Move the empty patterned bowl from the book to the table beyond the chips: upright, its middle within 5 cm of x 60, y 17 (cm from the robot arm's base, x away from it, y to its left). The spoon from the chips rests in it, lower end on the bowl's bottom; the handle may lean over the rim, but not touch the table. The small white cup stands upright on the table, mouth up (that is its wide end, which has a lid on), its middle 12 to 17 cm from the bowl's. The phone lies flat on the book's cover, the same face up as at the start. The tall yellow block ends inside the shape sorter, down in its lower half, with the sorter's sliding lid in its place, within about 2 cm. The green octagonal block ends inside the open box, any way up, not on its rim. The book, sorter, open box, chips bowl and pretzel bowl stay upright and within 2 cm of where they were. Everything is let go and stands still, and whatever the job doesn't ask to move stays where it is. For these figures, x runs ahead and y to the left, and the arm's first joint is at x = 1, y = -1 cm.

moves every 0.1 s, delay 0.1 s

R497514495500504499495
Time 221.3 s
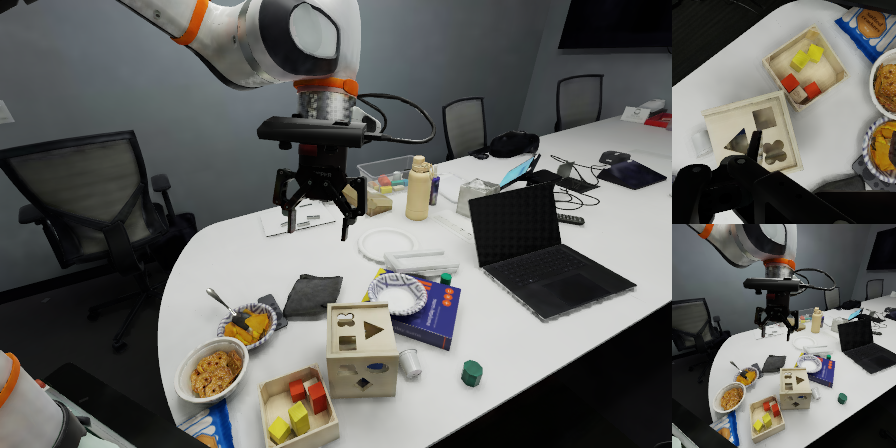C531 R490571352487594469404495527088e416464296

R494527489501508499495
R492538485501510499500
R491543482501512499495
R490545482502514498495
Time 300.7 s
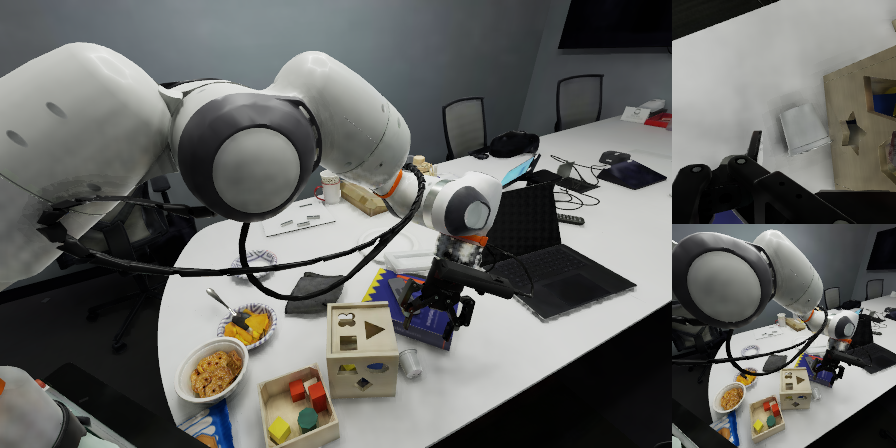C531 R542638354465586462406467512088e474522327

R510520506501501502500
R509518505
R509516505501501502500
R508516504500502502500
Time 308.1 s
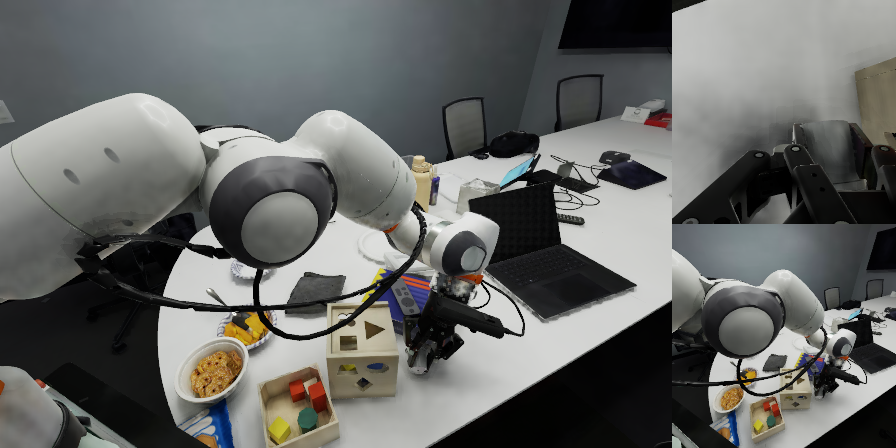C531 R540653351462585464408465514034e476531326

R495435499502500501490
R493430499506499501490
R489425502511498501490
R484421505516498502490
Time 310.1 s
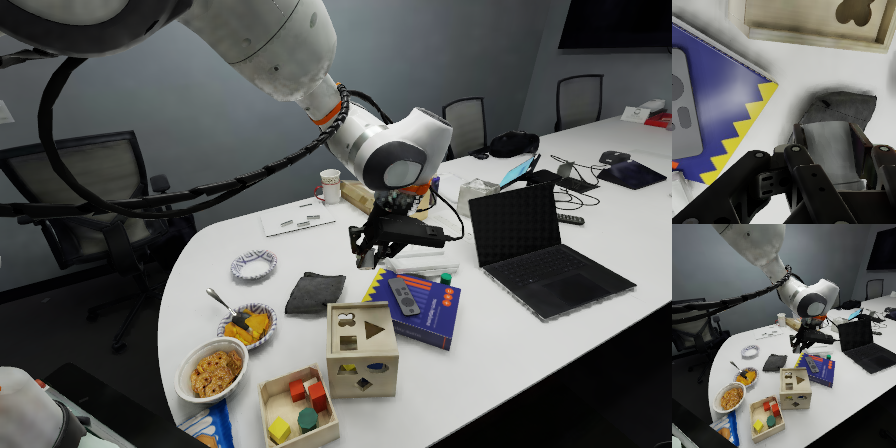C531 R512612387469594510406470485034e454486316

R474492542512498500490
R479492535510499500490
R478494536511499500490
R477495538512499500490
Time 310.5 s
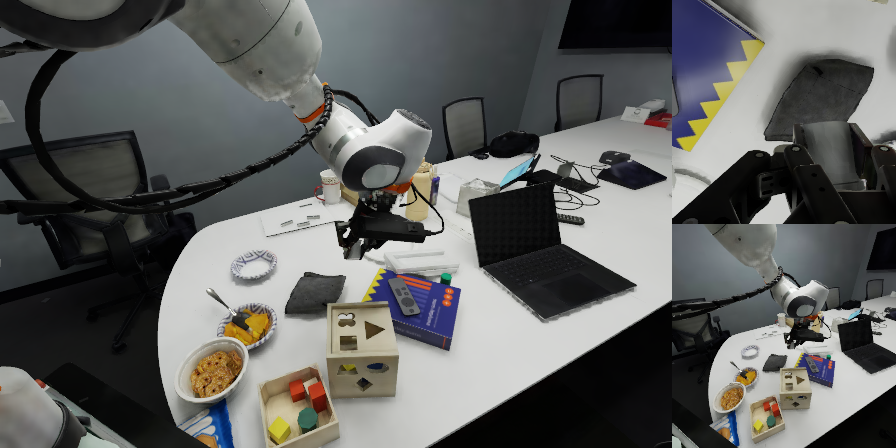C531 R506612396469594517406472481034e453485317

R474497542513498500490
R479496534510499500490
R479499535510499500490
R479502538512499500490
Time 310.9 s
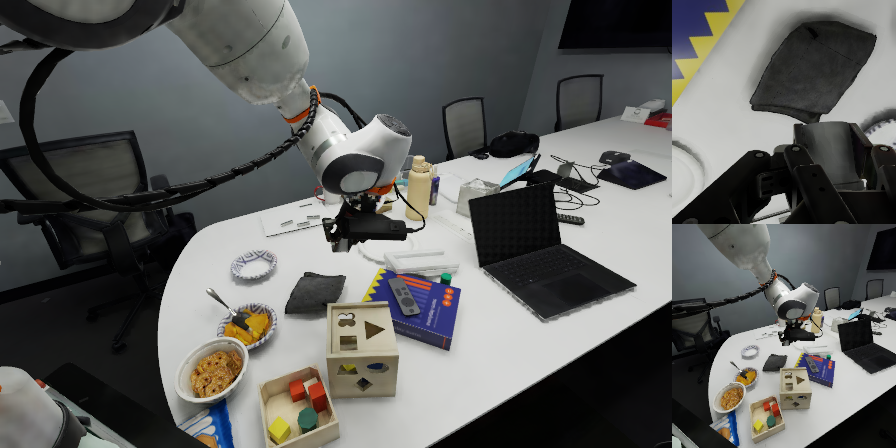C531 R498613406470592526406476477034e452484318

R476505543513498500490
R482505537511499501490
R482509538511499501490
R482513541512499501490
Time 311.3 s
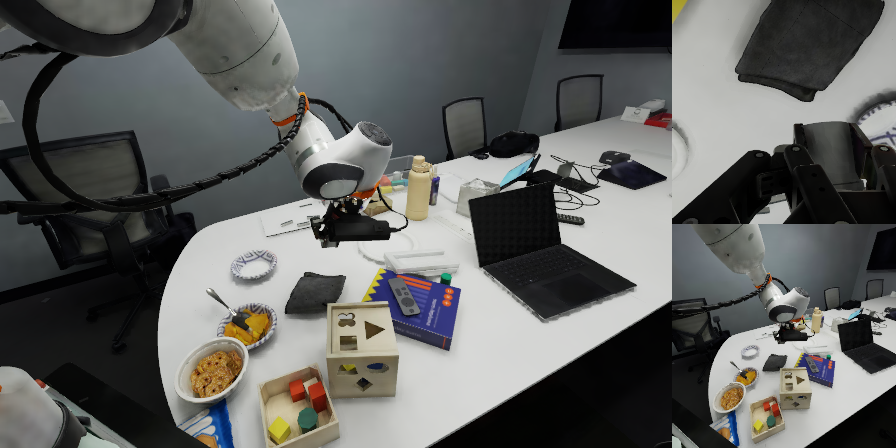C531 R491616414471590533406479473034e452486320

R480517545514498501490
R484513538512499501490
R485515538512499502490
R486517539512499502490
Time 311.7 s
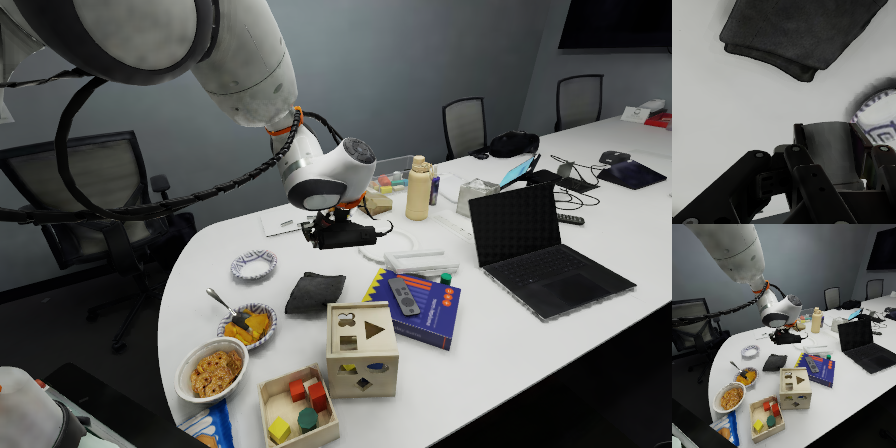C531 R484622423471587540407483468034e455490322

R484520543514499502490
R489515538512500502490
R489516540513500502490
R490517543514500502490
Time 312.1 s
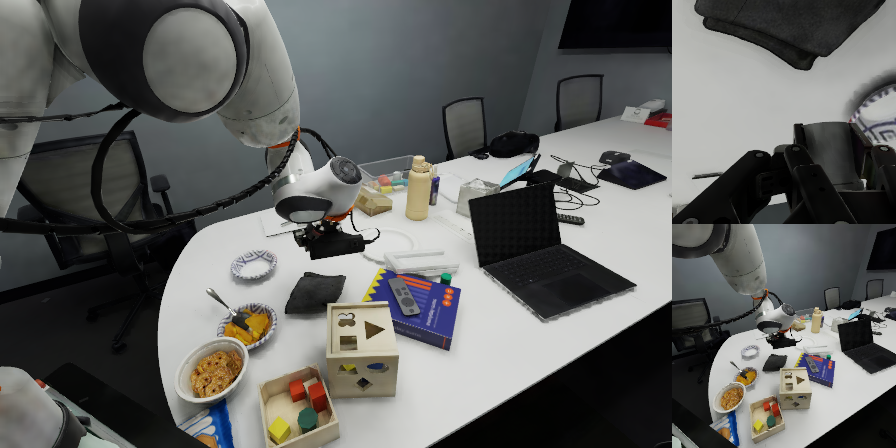C531 R478628428470584546407486465034e459495324

R489519548515500502490
R494514542513501503490
R494516544514501503490
R493516546515501503490
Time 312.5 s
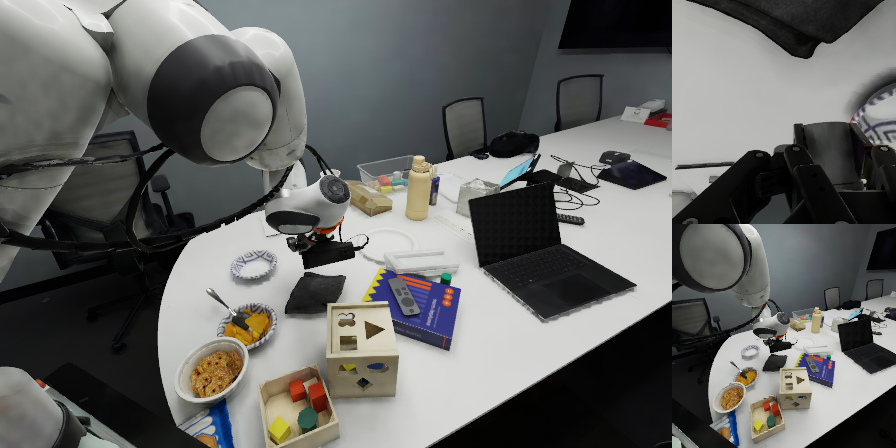C531 R471636436470580552408491461034e465506327

R491518550516501503490
R496514544513502503490
R496516544513502503490
R497518545514502503490
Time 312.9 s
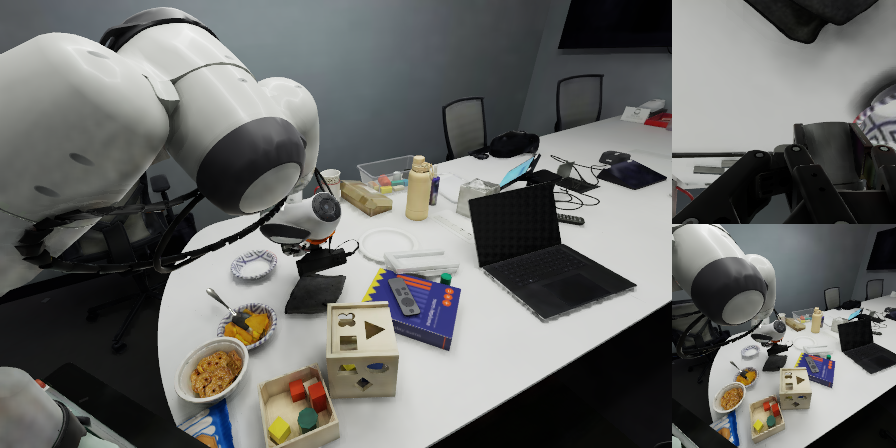C531 R465643444468575558410495458034e471518328

R496518547515502502490
R500515541513503502490
R506517535511504503490
R511516529509504503490
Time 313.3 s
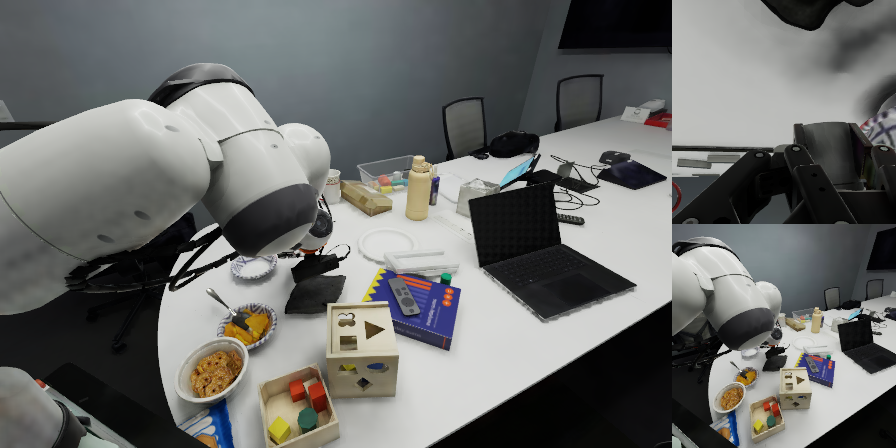C531 R459650451467570564410499455034e474530330

R514514525508504502490
R515511523507504502490
R516508521506504502490
R516505519505504502490
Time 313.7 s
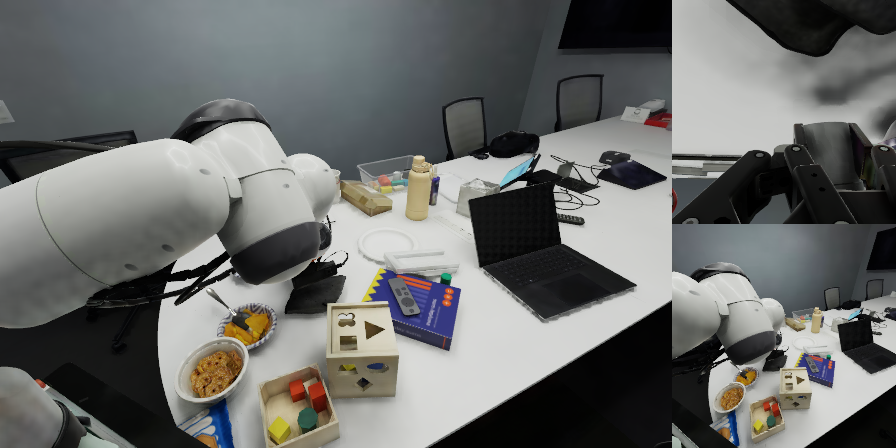C531 R458656454467568566411499455034e475538331

R517504518505504502490
R516504517504504502490
R516504516504504502490
R515504516504504502490
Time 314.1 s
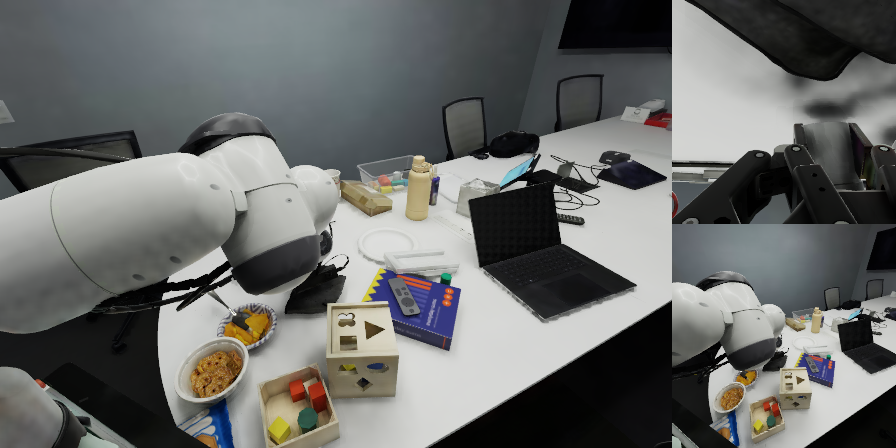C531 R458659454467567566410499456034e475542331

R515502516504503501490
R515500516504503501490
R515498515504503501490
R515496515503504501490
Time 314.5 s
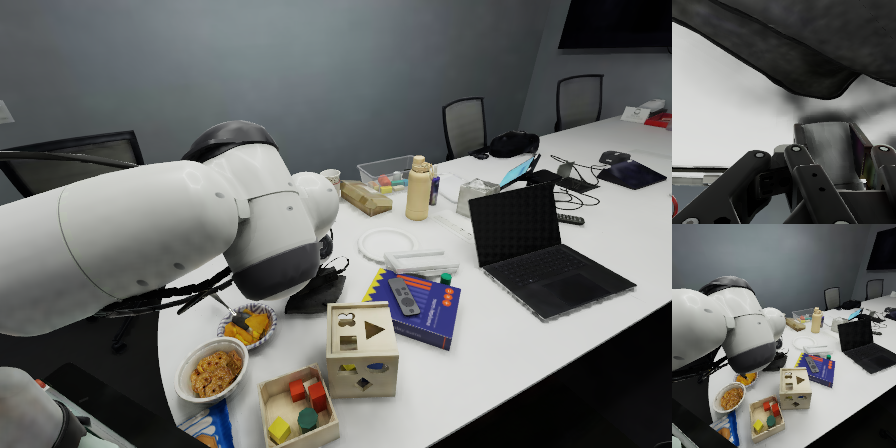C531 R459660454467567567410500456034e475544331

R515496515503504502490
R514496515503504502490
R513497513503503502490
R508498509502502502490
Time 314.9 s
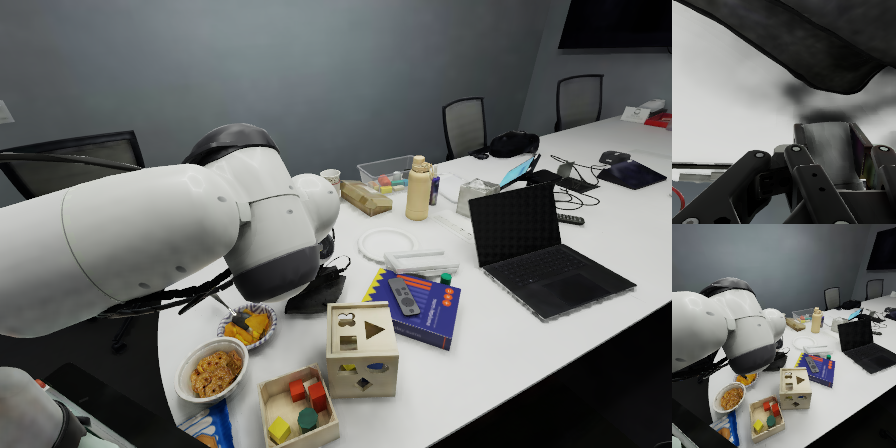C531 R461660456468566568410500457034e475545331

R504499505
R500499502
hold
R499499499
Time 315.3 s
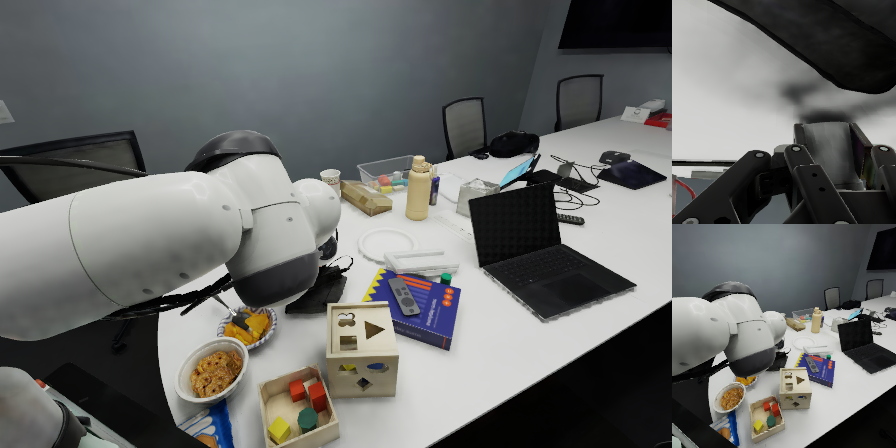C531 R462660458468564570409500459034e475546331

R499499499
R499499499
hold
hold
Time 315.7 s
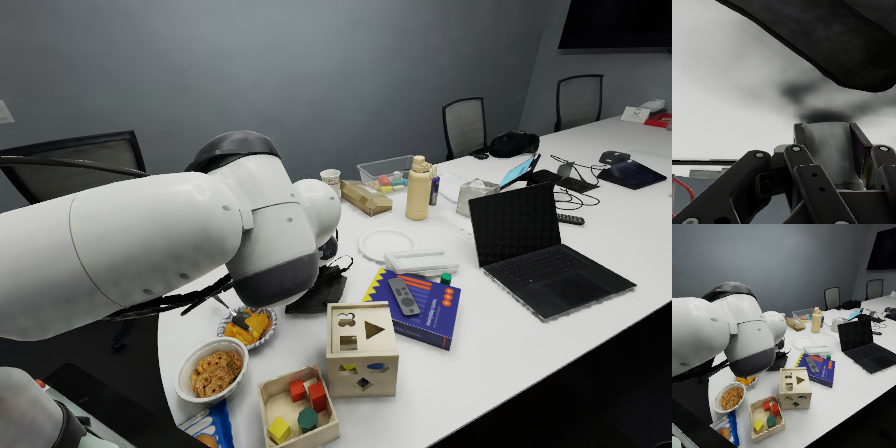C531 R462660458468564570409500458034e475547331

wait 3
R500499498500500500535
R500499498500500500535
R500499498500500500535
R500499498500500500527
